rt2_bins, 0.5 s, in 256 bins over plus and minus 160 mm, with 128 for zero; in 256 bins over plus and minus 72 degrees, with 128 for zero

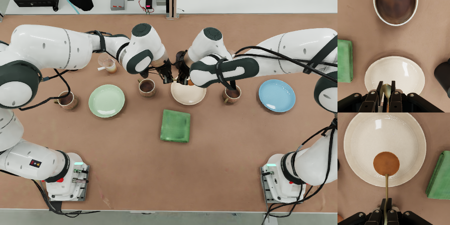R 417 -25 136, -1 30 -95, -100 -3 0, 7. L 417 15 151, 0 -29 -96, 100 2 -1, 17. Camera -92 12 1041, 35 1 -94, 1 -100 -1

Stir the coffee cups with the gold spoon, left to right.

0 128 128 128 128 128 128 255 128 128 128 128 127 128 122
